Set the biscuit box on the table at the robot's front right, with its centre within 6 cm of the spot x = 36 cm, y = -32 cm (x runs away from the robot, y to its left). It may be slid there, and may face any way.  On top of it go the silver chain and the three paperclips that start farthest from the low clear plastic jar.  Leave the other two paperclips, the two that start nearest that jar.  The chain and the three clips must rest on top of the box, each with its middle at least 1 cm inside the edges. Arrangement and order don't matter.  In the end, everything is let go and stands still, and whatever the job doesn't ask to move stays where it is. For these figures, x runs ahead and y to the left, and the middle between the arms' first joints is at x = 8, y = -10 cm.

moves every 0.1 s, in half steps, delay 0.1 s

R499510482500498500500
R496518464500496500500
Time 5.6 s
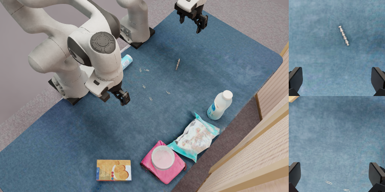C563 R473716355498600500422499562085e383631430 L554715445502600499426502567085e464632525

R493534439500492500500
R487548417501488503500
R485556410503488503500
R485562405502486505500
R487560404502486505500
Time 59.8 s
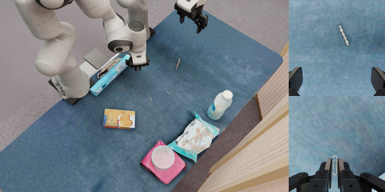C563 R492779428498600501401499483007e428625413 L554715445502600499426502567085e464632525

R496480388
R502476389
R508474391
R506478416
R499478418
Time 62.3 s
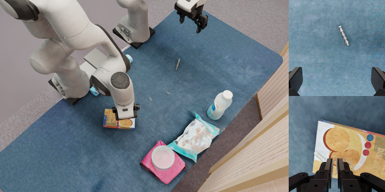C563 R481776361501600501401501484007e422624399 L554715445502600499426502567085e464632525

R503534467
R504528469
R504524469
R505516472
R504516476
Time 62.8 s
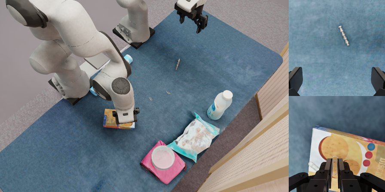C563 R480781359500600502401500484007e428626395 L554715445502600499426502567085e464632525

R505518478
R504514480
R506510481
R506506481
R506504481
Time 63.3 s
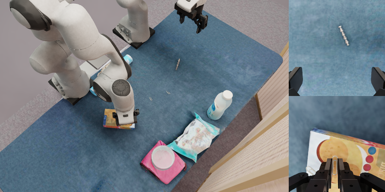C563 R480783359499600502401500484007e430627393 L554715445502600499426502567085e464632525

R506502481
R506502481
R504502484
R503502488
R500502494
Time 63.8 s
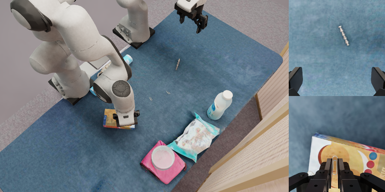C563 R481783357500600500401500483007e431627392 L554715445502600499426502567085e464632525

hold
hold
hold
hold
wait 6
R501498503500500500514
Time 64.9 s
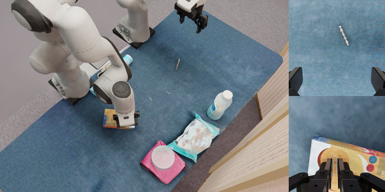C563 R481784356500600500401500483007e432627392 L554715445502600499426502567085e464632525

R501496503500500500514
R501496503500500500514
R501494503500500500506
R500468504500496500500
R502440505500490500500
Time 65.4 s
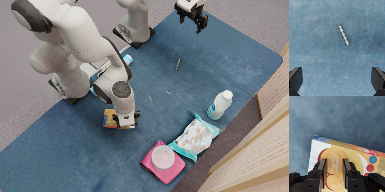C563 R481784356500600500402500482021e430627393 L554715445502600499426502567085e464632525

R506434511500474500500
R510434517500460500500
R510448523500450500500
R511466531502444501500
R510482534502442501500
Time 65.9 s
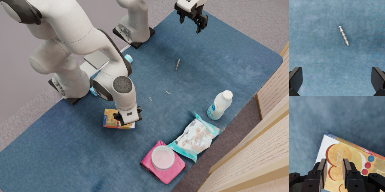C563 R483775357500600499408500462021e424625398 L554715445502600499426502567085e464632525

R509492536502442501500
R508498533502444501500
R507500531502446501500
R502500527502458501500
R503500525502458501500
